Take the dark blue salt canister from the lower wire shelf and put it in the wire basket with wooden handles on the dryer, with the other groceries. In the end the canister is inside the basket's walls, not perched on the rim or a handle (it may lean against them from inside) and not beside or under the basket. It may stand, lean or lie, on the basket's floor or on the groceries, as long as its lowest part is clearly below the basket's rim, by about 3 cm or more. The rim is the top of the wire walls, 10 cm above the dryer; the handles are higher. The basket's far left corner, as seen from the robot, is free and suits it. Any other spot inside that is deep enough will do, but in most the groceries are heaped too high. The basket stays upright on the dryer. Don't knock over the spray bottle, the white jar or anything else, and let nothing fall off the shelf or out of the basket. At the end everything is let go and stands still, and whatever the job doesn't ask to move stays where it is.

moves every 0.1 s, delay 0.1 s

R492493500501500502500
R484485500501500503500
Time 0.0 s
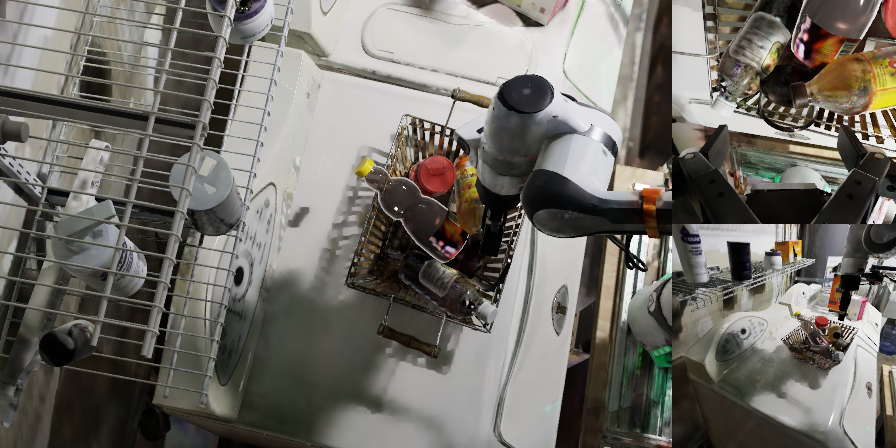C574 R563853348501597475520525595089e673761326

R466472499503500508500
R450460499505501511500
R438455497506501515500
R432455497507502517500
R429458497507502519500
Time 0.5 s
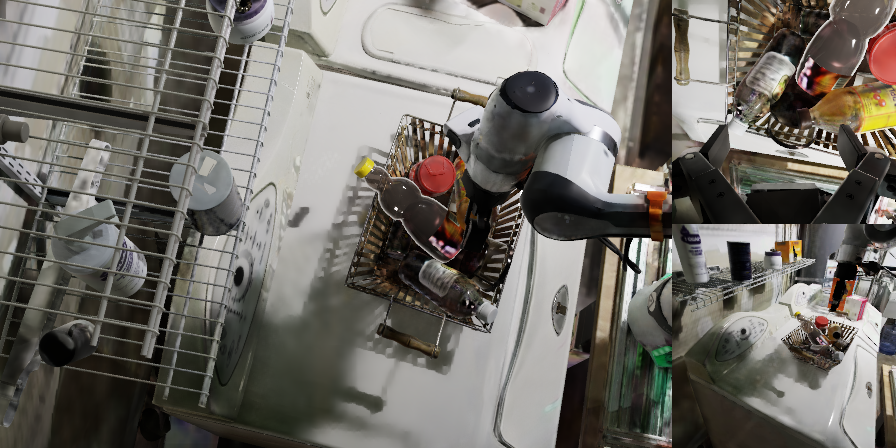C574 R549840348486597481516521597089e672761326

R428460498507502519500
R428462498508502520500
R427462498508502521500
R433466498507501520500
R440470498507501518500
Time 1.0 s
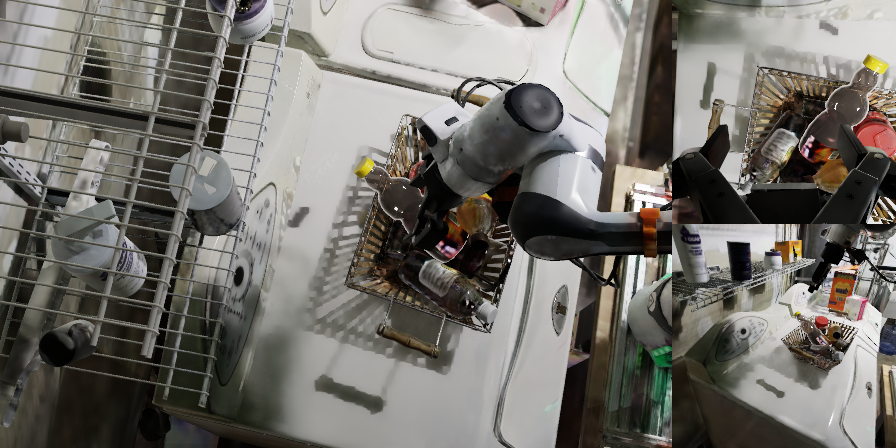C574 R525826348461592492513514598089e668760326

R445473500506501516500
R448474500506502515500
R448474500507502515500
R448474500507502514500
R448474500507501514500
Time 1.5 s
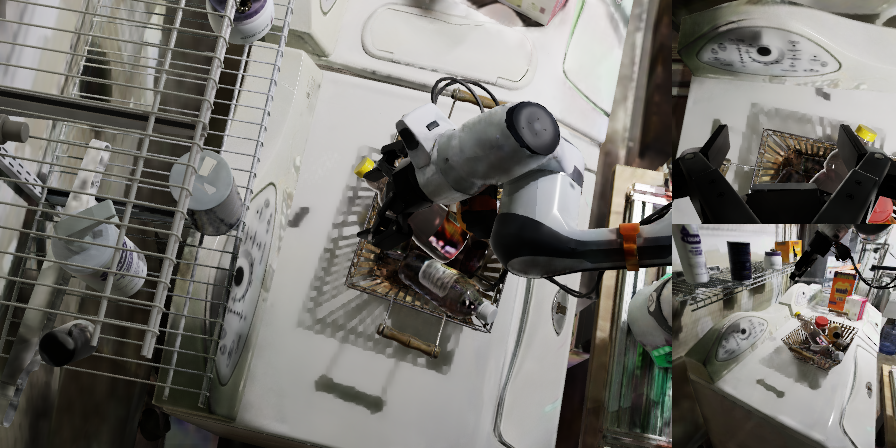C574 R508816348443582500512508599089e661760326

R447473501506501513500
R447473502506501513500
R441469501506501514500
R434465501506501514500
R434466501505501512500
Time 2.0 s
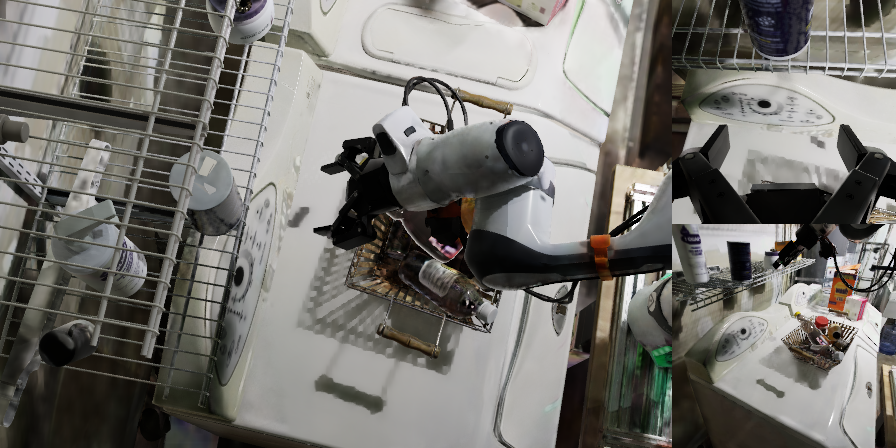C574 R491806347430571506511503599089e652760326

R436467501504501510500
R447474503503501506500
R456478504502501504500
R469485504501501502500
R480490504
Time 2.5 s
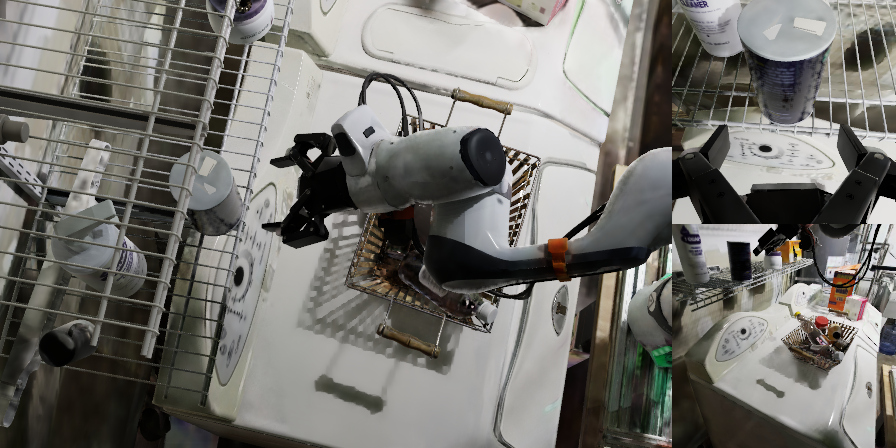C574 R476798347424565508511501599089e641761328

R488494503
R492496503
R494496502
R495497502
R496498502
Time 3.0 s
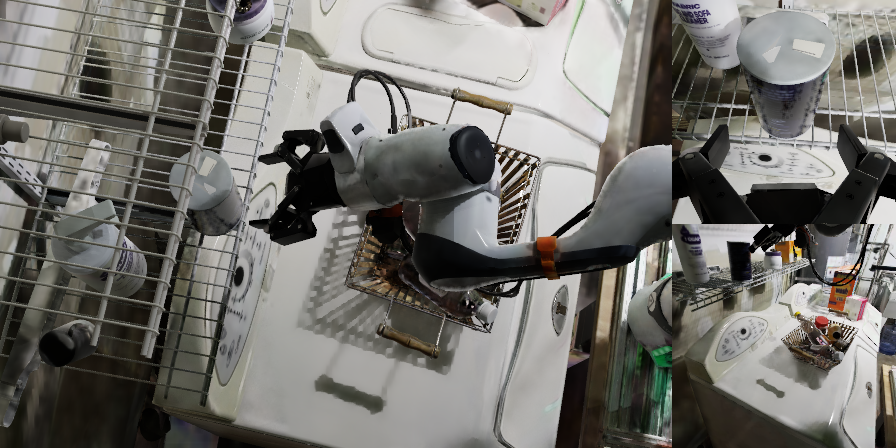C574 R473797347424564508511501599089e638761328

R497499501
hold
hold
hold
hold
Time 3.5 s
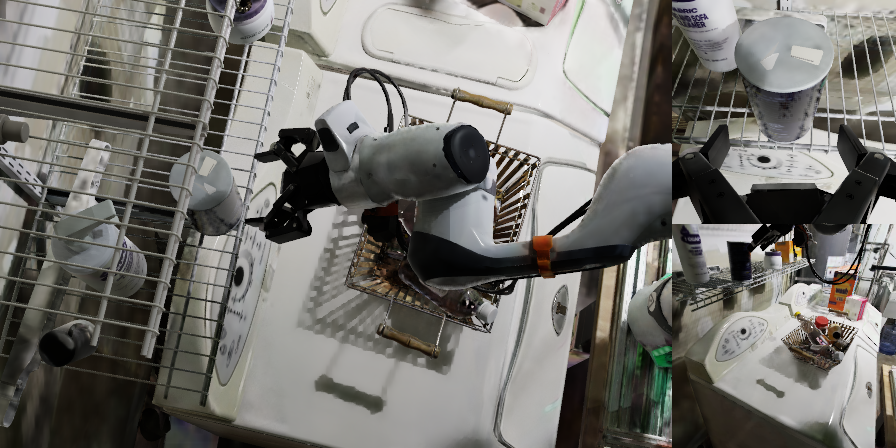C574 R472796348424565509512500599089e636762329

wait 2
R487503503
R474505505
R472506505
R466505505
R466503505
R468500504
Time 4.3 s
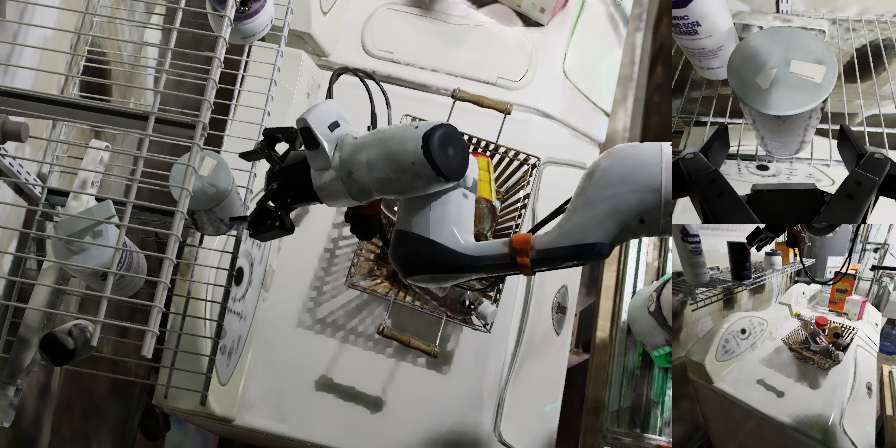C574 R465798349424565509512500599089e630764330

R471499504
R479498502
R482498501
R485497501
R486497500
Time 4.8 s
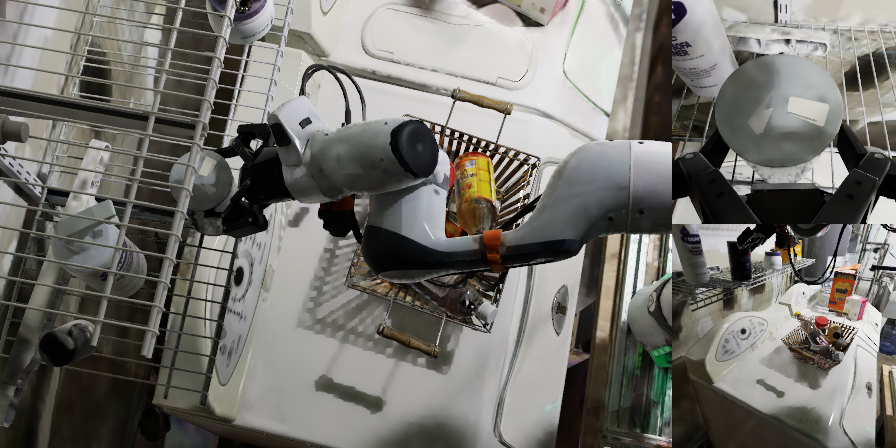C574 R458799350424565509512500599089e622767331

R486498500
R486498501
R486499501
R488499501
R491499501
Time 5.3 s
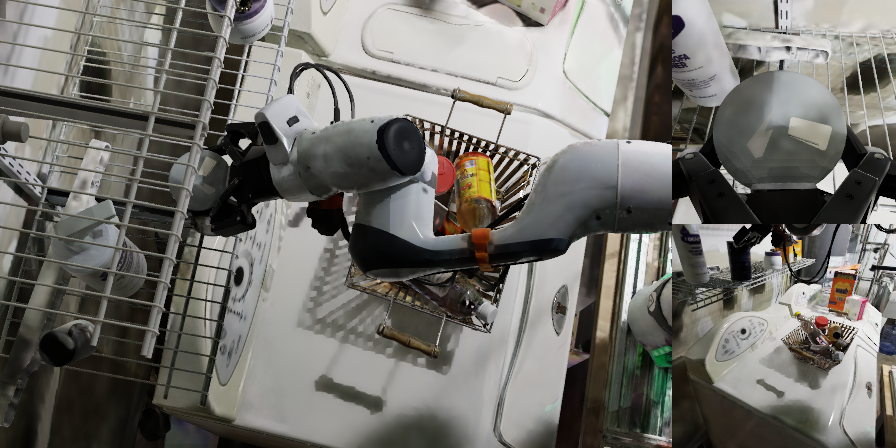C574 R454798351424565509512501599089e619769331

R494499500
R496499500
R497499500
R498499500
hold
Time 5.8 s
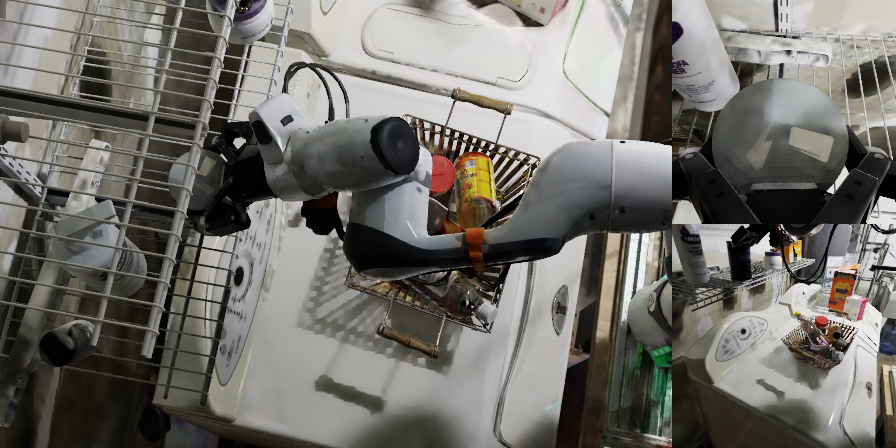C574 R453798351424565509512500599089e617769332

hold
R500500500501500500460
R500500500501500500460
R501501500500501500460
R501501501500501500460
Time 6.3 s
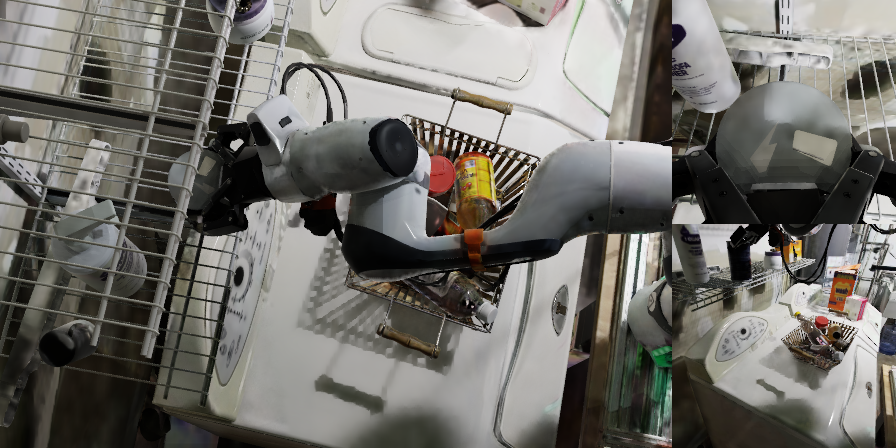C574 R452798350424565509512500599084e617770332

R501496502500501500460
R501491501500500500460
R501483501
R501476501
R500476500
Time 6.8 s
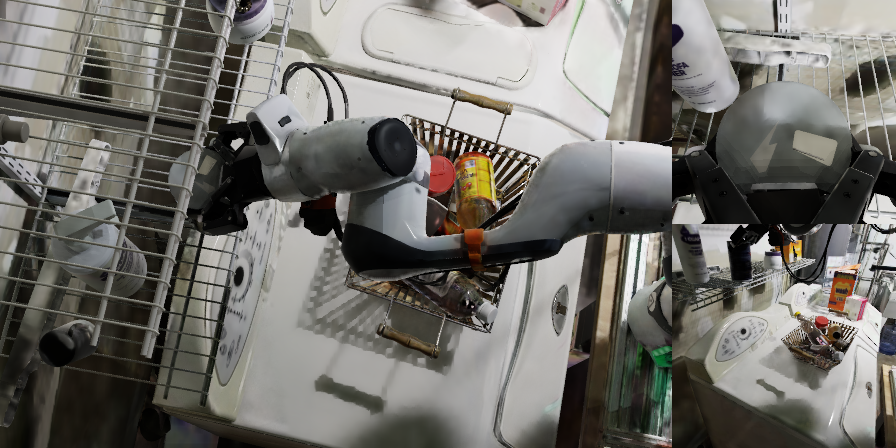C574 R453797351425566509513500599084e617770331

R499479499
R498484498
R498488498
R498489498
R499490498
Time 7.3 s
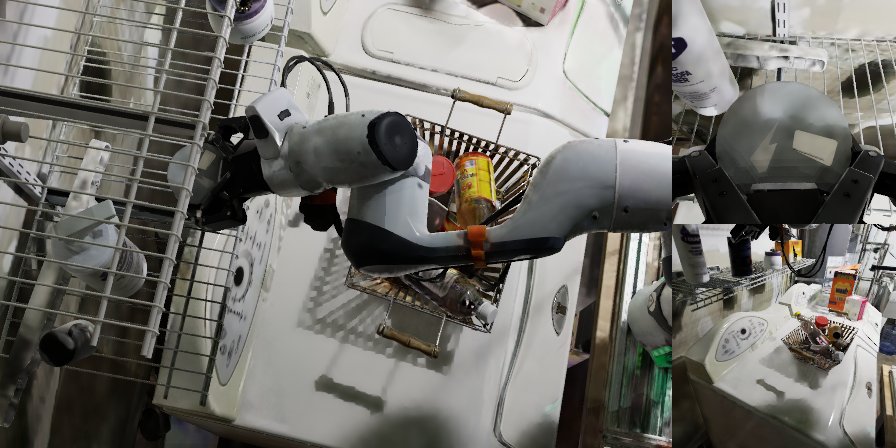C574 R453794351425565510513500599084e617770332

R500492498
R500496497
R501499498
R501500498
hold
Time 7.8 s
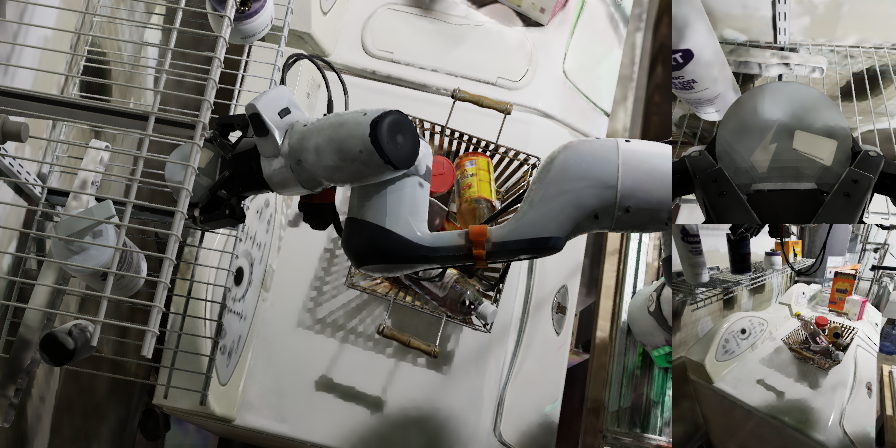C574 R452792351424565510513500599084e617770331

hold
hold
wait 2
R512500499
R523500498
R538500496
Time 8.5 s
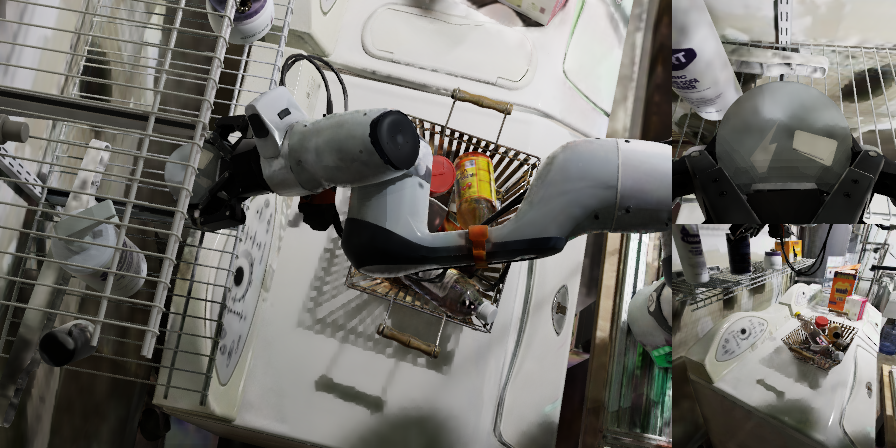C574 R453792350424565509512500599084e619769331

R551499495
R559499495
R563501495501502499490
R565504495501503498490
R564507496501504497490
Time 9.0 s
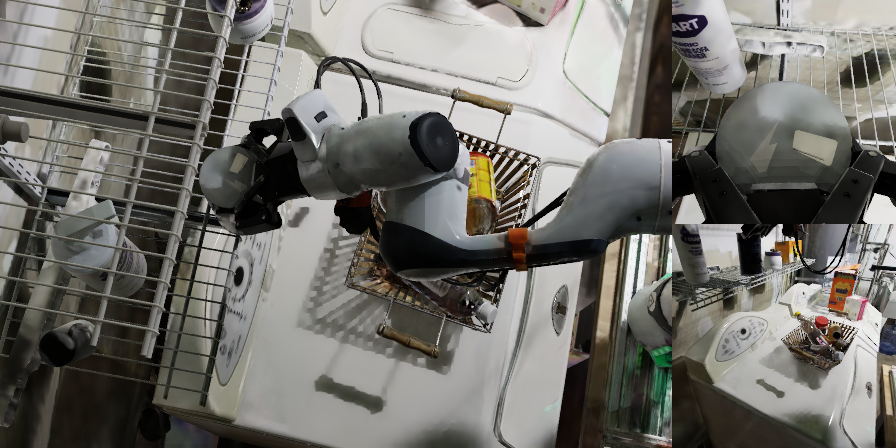C574 R468791348426567509512500599084e631764329

R563512496502505495490
R563517497502506494490
R562520497502506493490
R560524498502507492490
R558528500503507492490
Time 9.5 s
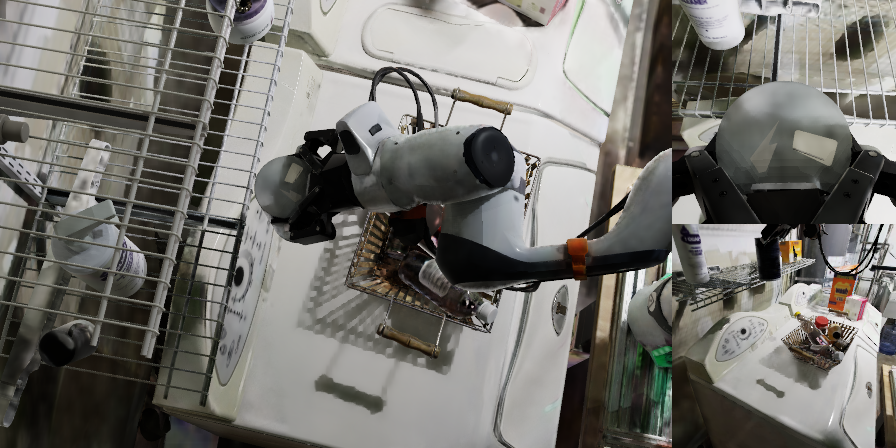C574 R486795346431572512515497599084e647760327

R555530500503507492490
R551535501503508492490
R548538502503508492490
R545540502503508492490
R540543503503508492490
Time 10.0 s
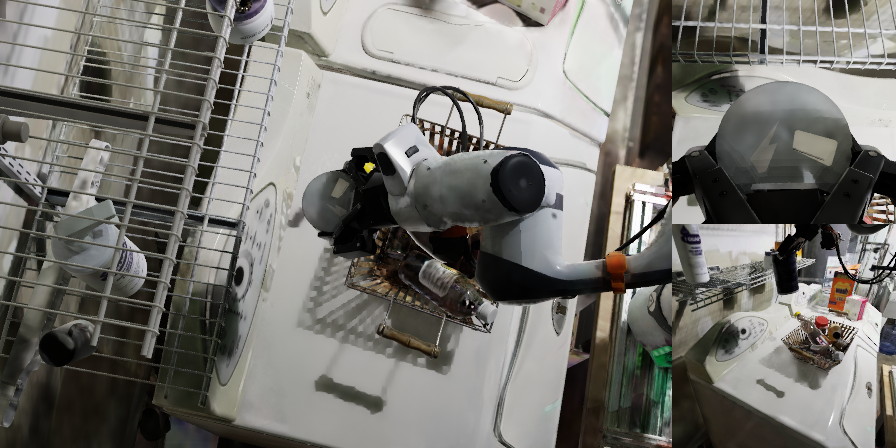C574 R501807345441579518520493598084e657760324

R536545503503508492490
R532545504503507493490
R527547504503507493490
R523548505504507493490
R520548505504507494490
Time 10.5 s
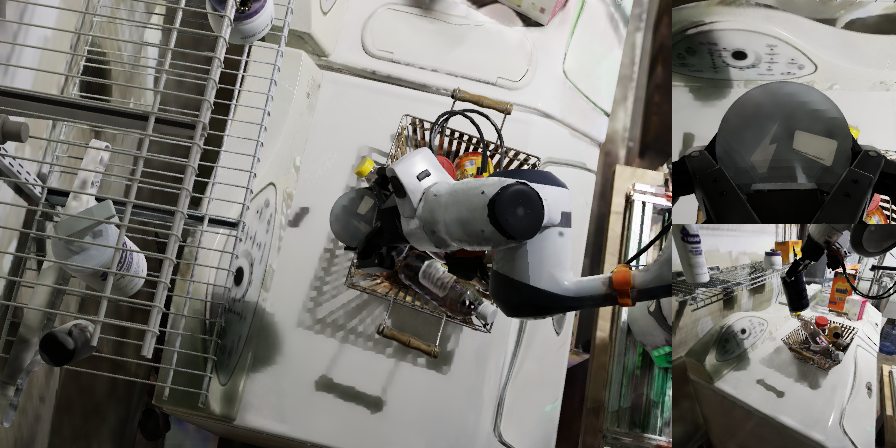C574 R510824344451584522524489596084e660760322

R515549504503506495490
R510550504503505496490
R506551504503505497490
R502552504502504499490
R500552503501503501490
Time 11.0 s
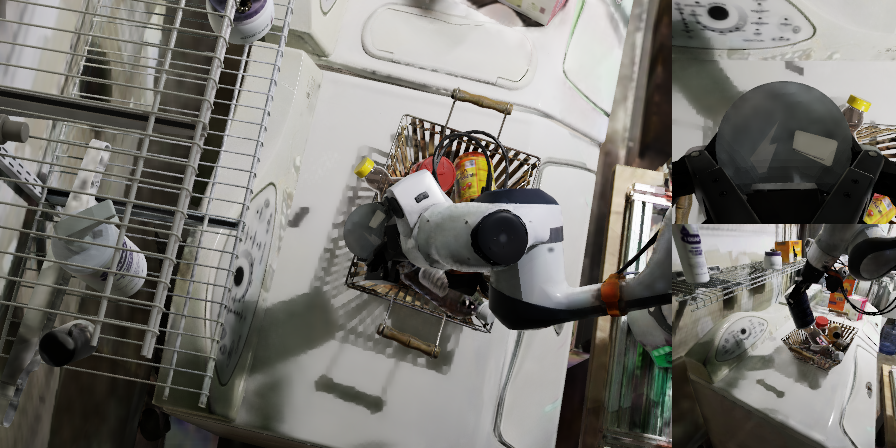C574 R515841344459587527528484595084e657760322

R499549503
R499537503501501503490
R500531502501501503490
R500526501501501503490
R500523501501501503490
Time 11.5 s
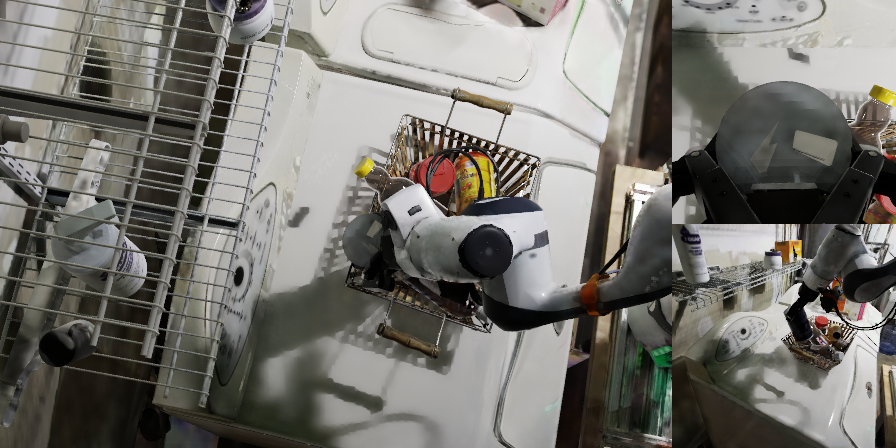C574 R514855345460587527528484594084e651760323

R501522500
R501519500
R501517500
R501514499
R501513499
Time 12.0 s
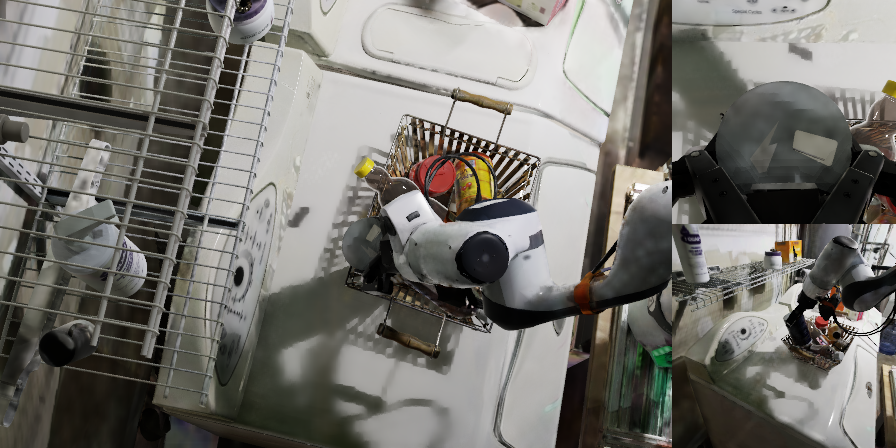C574 R514861345460587528529483594084e648760324

R501513499
R501513499
R501510499
R502508499
R502505499
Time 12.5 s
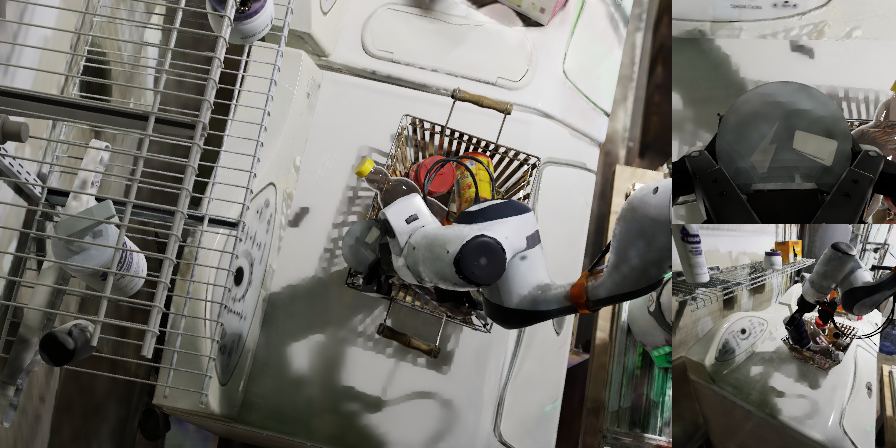C574 R514864345460587528529483594084e646760324

R502504499
R502503499
R502503499
R502503499
R502502499
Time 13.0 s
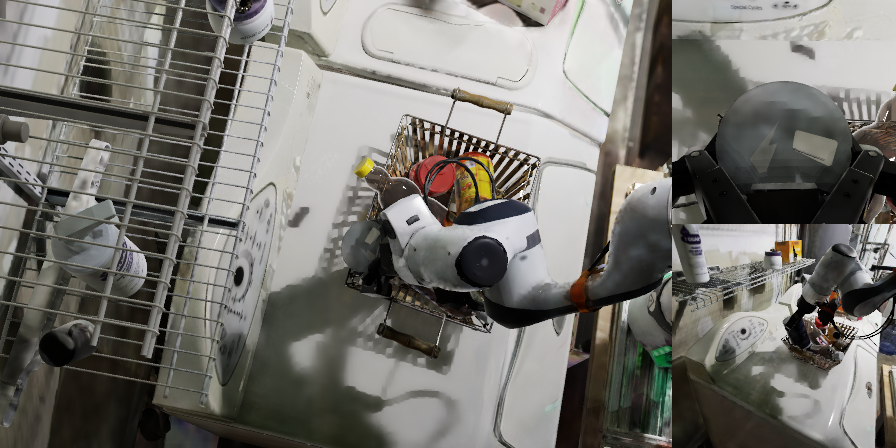C574 R514865345458587528529483594084e646760324

hold
hold
hold
hold
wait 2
R501500500500500500514
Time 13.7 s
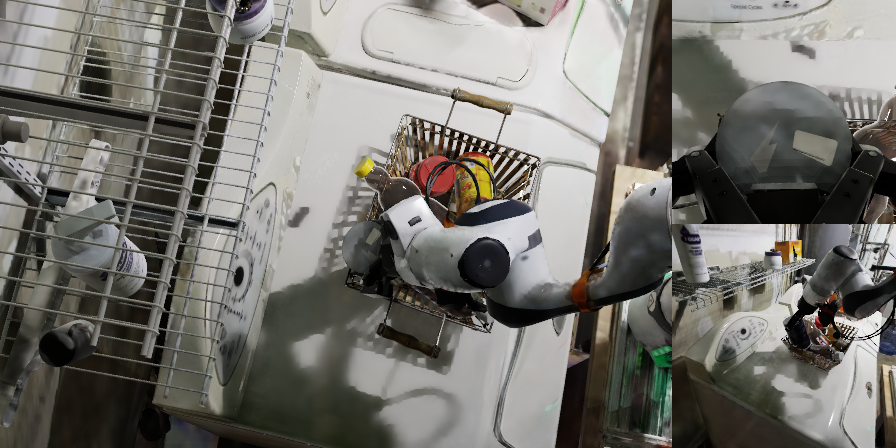C574 R514865345458586528529484594084e646760324

R501500500500500500505
R501500500500500500505
hold
R503503500
R503505500
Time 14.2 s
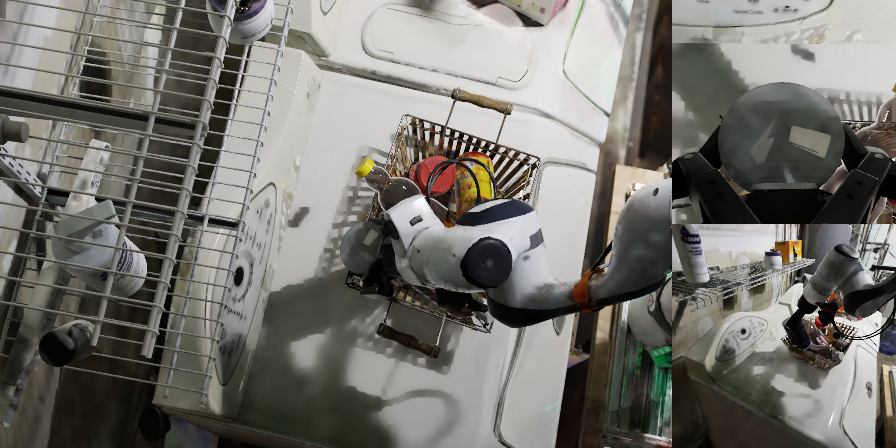C574 R514864345457586528529484594089e646760324

R502505500
R501503500
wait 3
R504492498
R508484495
R518464488
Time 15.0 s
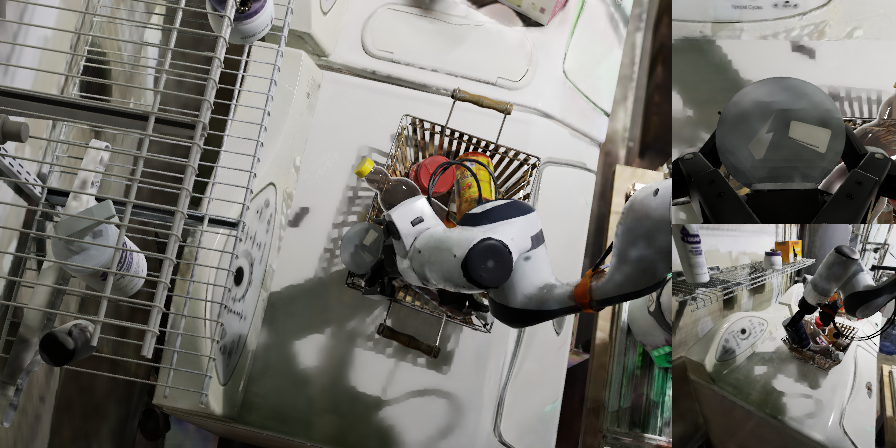C574 R514864345457586528530484594089e649760323

R528446482
R535434478
R540429478
R537441483
R532456487
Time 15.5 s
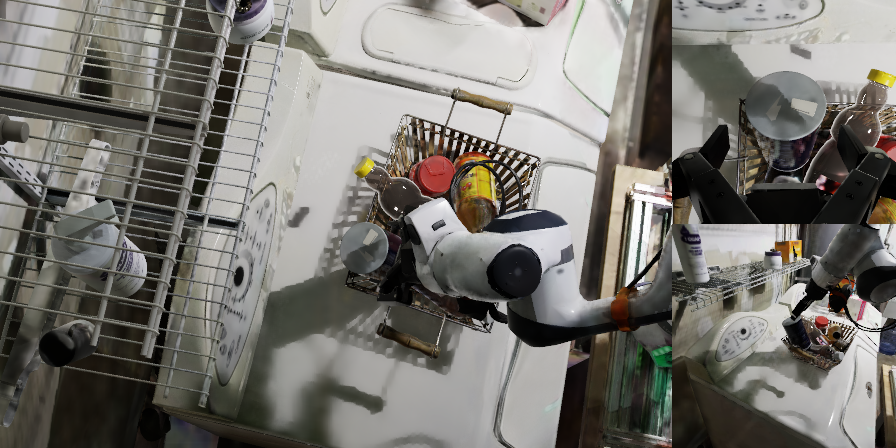C574 R522843338457585529531483594089e663760319

R522477493
R514492496499498497500
R508501498498498497500
R504504498498498497500
R503504498498498497500
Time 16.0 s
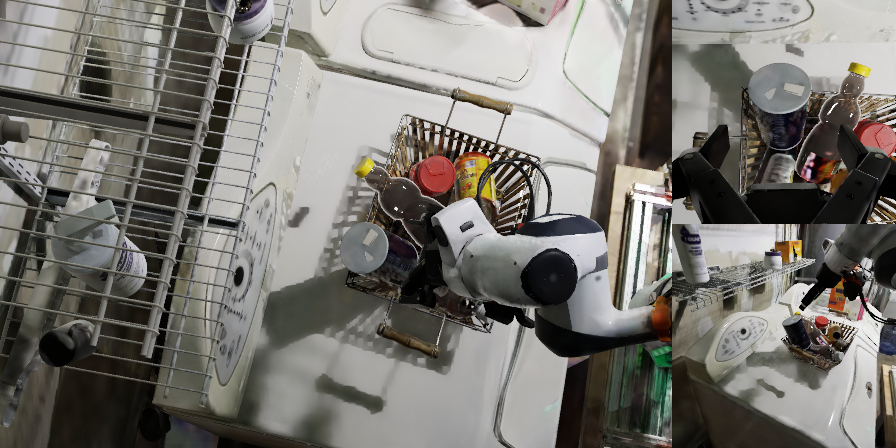C574 R527837337457585530532483593089e672762318

R503503498498498497500
R502502498498498498500
R501501498
hold
hold
